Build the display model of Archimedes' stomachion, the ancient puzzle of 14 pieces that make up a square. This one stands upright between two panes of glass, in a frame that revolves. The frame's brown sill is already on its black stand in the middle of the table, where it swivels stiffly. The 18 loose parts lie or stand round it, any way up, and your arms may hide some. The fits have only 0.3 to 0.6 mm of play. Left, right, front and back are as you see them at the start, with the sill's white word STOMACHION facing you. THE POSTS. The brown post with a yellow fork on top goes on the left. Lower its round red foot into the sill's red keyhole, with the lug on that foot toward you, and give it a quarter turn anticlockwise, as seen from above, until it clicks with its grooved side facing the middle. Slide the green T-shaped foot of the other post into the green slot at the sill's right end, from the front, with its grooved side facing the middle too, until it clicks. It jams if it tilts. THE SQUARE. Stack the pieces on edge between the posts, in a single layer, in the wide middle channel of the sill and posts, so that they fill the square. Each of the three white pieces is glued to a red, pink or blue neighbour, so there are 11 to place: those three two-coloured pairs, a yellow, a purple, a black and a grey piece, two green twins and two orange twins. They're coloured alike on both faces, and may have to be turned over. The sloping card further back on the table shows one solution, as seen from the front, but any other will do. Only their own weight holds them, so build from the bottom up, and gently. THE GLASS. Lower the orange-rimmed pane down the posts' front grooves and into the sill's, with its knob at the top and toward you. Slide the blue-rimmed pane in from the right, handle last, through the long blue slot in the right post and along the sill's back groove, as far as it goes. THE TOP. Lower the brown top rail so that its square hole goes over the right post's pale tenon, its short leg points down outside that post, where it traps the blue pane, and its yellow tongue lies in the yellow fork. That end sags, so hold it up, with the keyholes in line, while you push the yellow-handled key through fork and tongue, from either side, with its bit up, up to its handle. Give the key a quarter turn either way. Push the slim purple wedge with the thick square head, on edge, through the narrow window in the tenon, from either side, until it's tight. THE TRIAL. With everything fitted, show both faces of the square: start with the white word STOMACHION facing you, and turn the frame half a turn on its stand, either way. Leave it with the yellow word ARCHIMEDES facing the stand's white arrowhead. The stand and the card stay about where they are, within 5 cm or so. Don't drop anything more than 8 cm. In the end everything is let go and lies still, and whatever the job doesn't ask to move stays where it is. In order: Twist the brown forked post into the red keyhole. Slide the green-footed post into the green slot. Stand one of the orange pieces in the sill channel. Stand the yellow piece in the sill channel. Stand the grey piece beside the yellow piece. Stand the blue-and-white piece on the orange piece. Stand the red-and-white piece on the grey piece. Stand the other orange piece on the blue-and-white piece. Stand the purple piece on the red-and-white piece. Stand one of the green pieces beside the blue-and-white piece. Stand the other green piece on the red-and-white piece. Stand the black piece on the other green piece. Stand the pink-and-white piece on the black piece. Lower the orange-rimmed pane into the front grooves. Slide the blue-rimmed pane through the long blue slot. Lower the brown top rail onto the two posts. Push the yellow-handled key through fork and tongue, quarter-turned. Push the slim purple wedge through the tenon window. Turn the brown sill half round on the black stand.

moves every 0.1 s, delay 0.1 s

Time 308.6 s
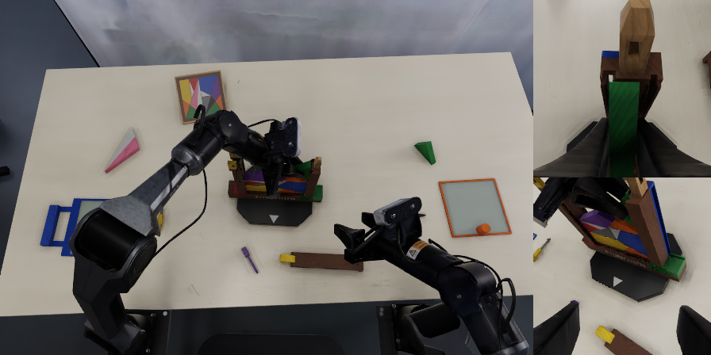C568 R538673296446564555584536541064 L517685328570572497495501400016

L497499499
L496499499500501500490
L496499499
L497499499
L497499501
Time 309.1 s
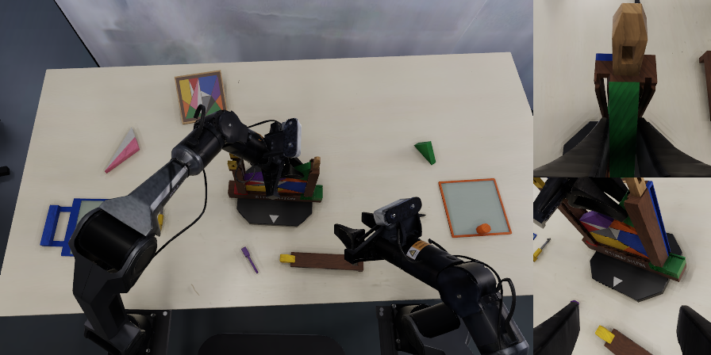C568 R538673296446564555584536541064 L517685327570572495494500400016

L497499501
L497499501
L497499501
L498499500
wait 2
